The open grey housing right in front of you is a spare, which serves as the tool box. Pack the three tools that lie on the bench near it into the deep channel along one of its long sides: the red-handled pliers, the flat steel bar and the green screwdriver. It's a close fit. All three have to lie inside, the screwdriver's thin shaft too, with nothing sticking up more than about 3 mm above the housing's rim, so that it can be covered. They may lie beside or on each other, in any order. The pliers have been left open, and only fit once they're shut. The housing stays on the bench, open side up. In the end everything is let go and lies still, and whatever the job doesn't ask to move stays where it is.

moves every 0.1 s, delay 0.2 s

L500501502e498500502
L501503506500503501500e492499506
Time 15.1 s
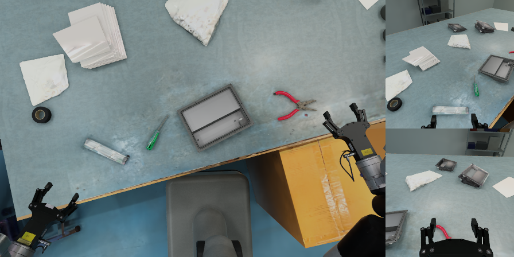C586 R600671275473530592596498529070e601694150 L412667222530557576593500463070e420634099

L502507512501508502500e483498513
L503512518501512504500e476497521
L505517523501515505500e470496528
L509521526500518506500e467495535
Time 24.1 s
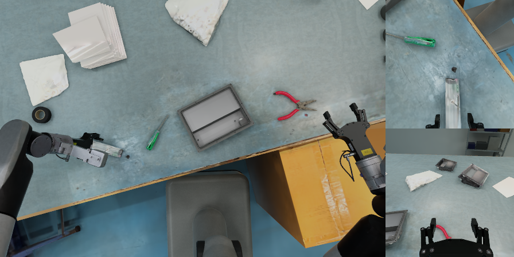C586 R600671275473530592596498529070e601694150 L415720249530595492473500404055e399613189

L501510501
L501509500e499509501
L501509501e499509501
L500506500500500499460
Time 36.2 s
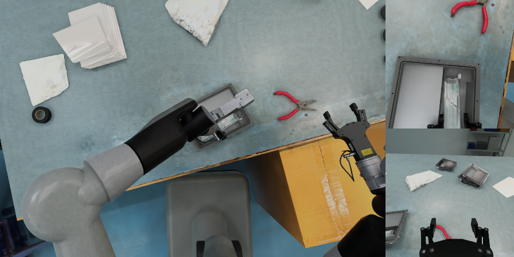C586 R600671275473530592596498529070e601694150 L521721266533594502555483418039e445616227

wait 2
L500494500
L500488501
L500484502
L501483502
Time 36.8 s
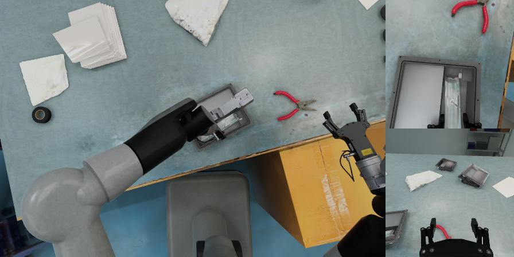C586 R600671275473530592596498529070e601694150 L521720266533595502555483418037e445615226

L501485501
L501486501500500500506
L500487501500500500506
L501491501
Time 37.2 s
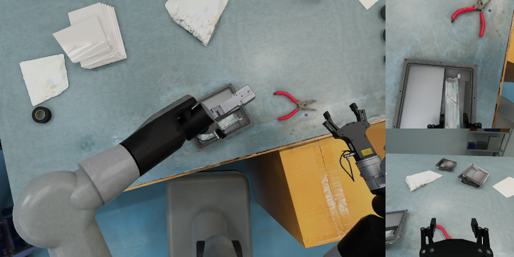C586 R600671275473530592596498529070e601694150 L520714267532595502555483418038e444612226

L501496500
L501498498
L501498498
L501499500
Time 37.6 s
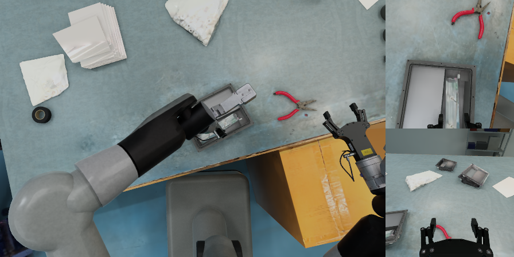C586 R600671275473530592596498529070e601694150 L520712267532595502555483418043e444610225

hold
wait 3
L500499501e500500500
L500497506502501498500e498499499
L499495514506502496500e494498498
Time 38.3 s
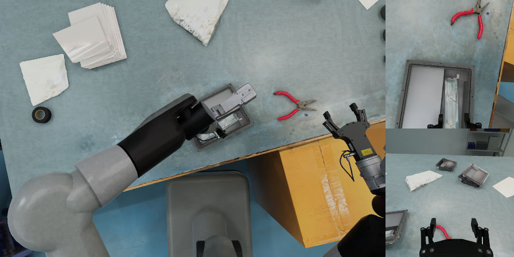C586 R600671275473530592596498529070e601694150 L520711267533595502555483418043e444610225

L495492521509504495500e490496496
L494488523510506494500e488495495
L493485524512508493500e486494494
L490482523513511493500e483494492
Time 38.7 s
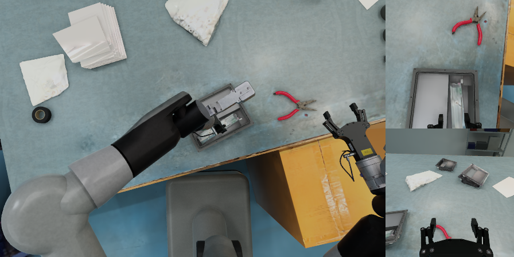C586 R600671275473530592596498529070e601694150 L520708273539592509549487414043e441609224

L488481519513514494500e482493491
L486480514514516494500e481493490
L482481506513520496500e479493489
L477484498512522498500e479493487
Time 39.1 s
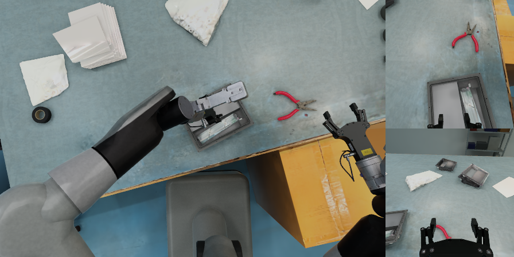C586 R600671275473530592596498529070e601694150 L517701281550585517532500405043e435607221

L473487491511524500500e479493487
L467492483509526503500e479494486
L461497478507527505500e480495485
L455501474506527507500e480496485
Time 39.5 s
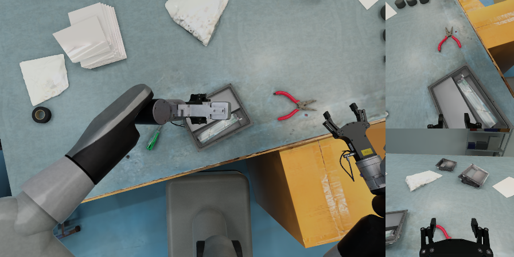C586 R600671275473530592596498529070e601694150 L508695279557581512497516401043e427604216

L449505472504526509500e481496485
L445507471503525511500e483497485
L443509472502524512500e484498486
L443508474500522512500e486499487
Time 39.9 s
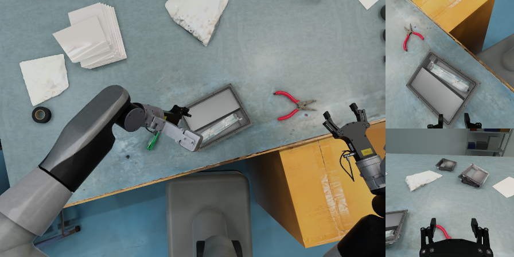C586 R600671275473530592596498529070e601694150 L489696267549587496456521412043e420603211

L446507478499519512500e488499488
L451506482500516512500e490499490
L459504486500513510500e491499491
L469502489499509507500e493500493
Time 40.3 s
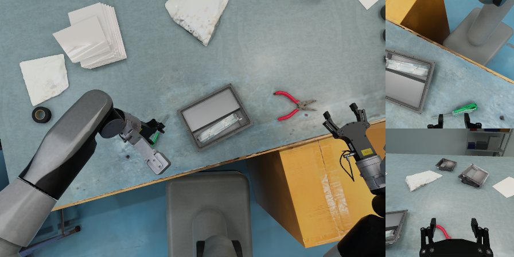C586 R600671275473530592596498529070e601694150 L467700257529594484429510431043e414602206

L482501494499505504500e496500496
L493501497e498500498
L498501499
hold
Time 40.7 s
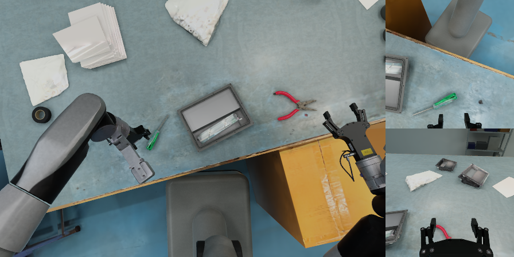C586 R600671275473530592596498529070e601693150 L456701254518596481421503439043e412602204

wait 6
R499507502496495495500
R498514504493490490500
R499516505492488487500
R499516505492487487500
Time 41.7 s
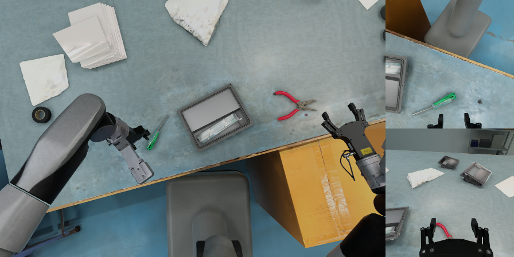C586 R599673275470534589594496534070e605692151 L456701253518596481421503439043e412602204

R499516506491487487500
R500516506491488487500
R500516506492488487500
R500516505492487487500
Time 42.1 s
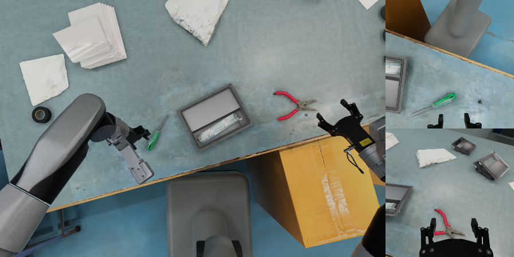C586 R598680277462550578585486551070e621683155 L456701253518596481421503439043e412602204

R500516505491487486500
R501515506492488486500
R501514506492488487500
R500514506492488487500
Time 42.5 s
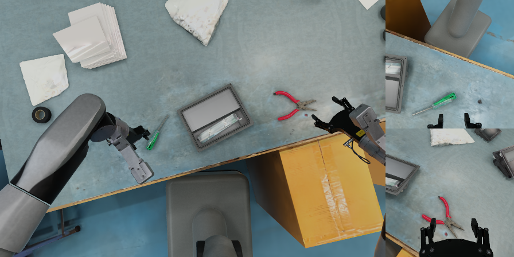C586 R597687278459566563570479568070e632672163 L456701253518596481421503439043e412602204

R501513507492488487500
R500513507492488488500e510469530
R501512508493488488500e506471530
R503511507493488487500
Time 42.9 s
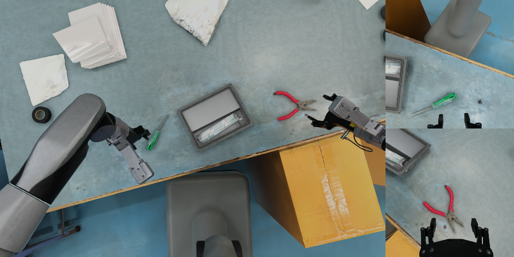C586 R596694280462580546553478582070e637661174 L456701253518596481421503439043e412602204

R501511508492488487500
R497511508492487488500
R495512509493487489500e491482533
R495513508493488489500e493472532
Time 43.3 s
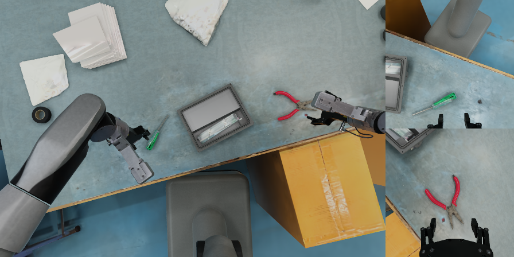C586 R597700281470590532536480591070e637654185 L456701253518596481421503439043e412602204

R500512508492488487500
R499512509492487487500
R498513509493487488500
R499515508493488488500
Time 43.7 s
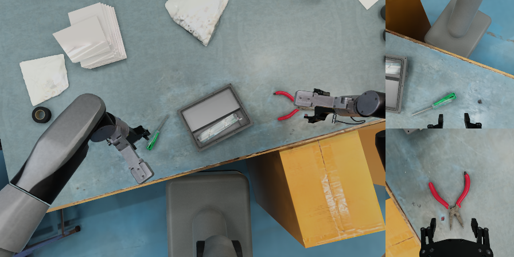C586 R596708283483598513513489599070e633645199 L456701253518596481421503439043e412602204

R499508505496493492500
R499507504498496496500
R500510502498497498500e493490509
R499513501498498497500e492489509
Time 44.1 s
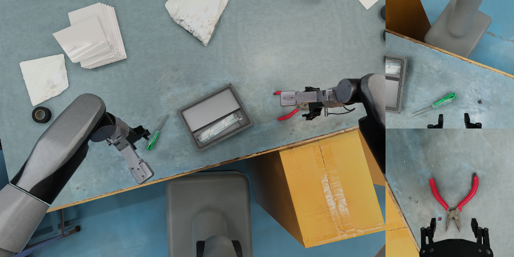C586 R595713285494600504498496600070e626638209 L456701253518596481421503439043e412602204

R502508502499498496500
R500506502
R500507501499498499500
R500508501e494492506
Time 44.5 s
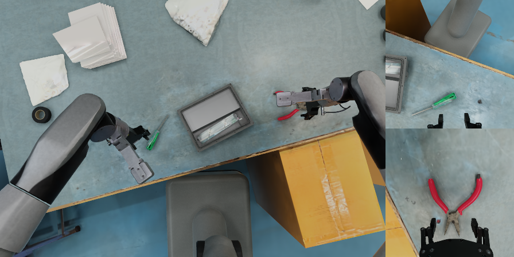C586 R595717285498600502495498600070e624635212 L456701253518596481421503439043e412602204

R500508500499498498500e494490507
R502504502499498497500
R499502501
hold
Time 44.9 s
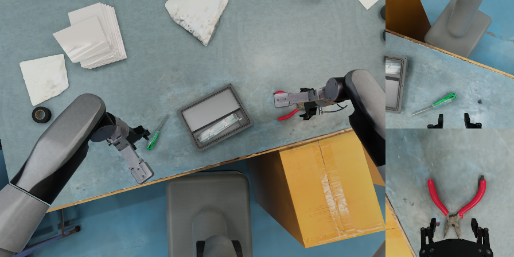C586 R595720285499600500493500600070e622634213 L456701253518596481421503439043e412602204

hold
hold
R499506499
R499511499
R498515499500501500500
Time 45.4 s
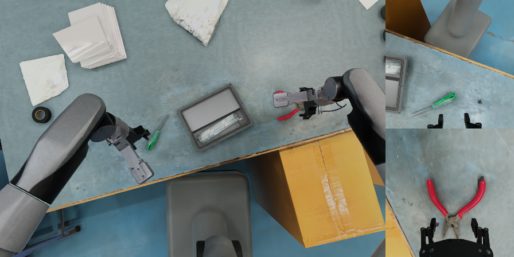C586 R595721286500600500492500600070e621634214 L456701253518596481421503439043e412602204

R498515499
R499510499500501500460e496497503
R500504499500500500460e498494503
R502501499499500499460
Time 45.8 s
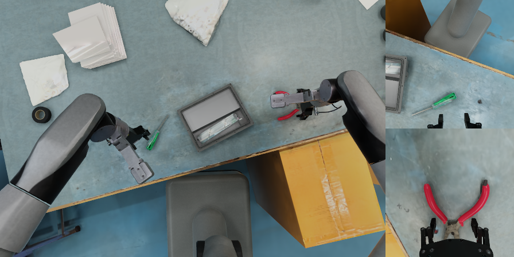C586 R594725286499600500493500600064e620635214 L456701253518596481421503439043e412602204

R500502499499500499460
R500501499500500500468
R500501499500500500468
R500501499500500500468
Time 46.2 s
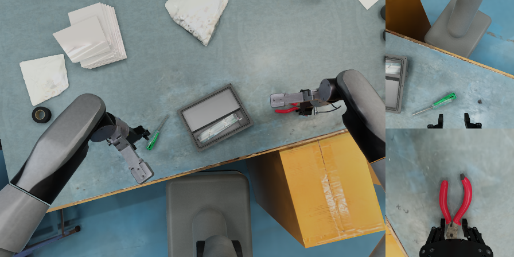C586 R594726286500600500494500600033e620634215 L456701253518596481421503439043e412602204

R500481499
R500460499
R488450501501498500490
R476453500500495500490
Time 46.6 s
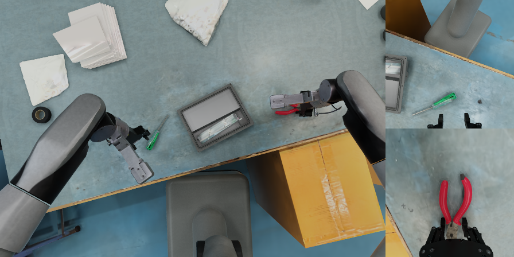C586 R594722284500600498493502600033e620632215 L456701253518596481421503439043e412602204

R466471497499493500490e490478507
R463487497500493500490e486482510
R464496494499492499490
R464497493499492499490
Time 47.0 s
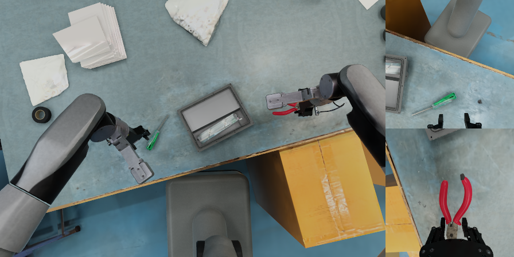C586 R585709282500600496487504599033e619625216 L456701253518596481421503439043e412602204

R462498493498493500490
R462498492498493500490e479489512
R476498496499496500490e484486508
R479497498500495499490
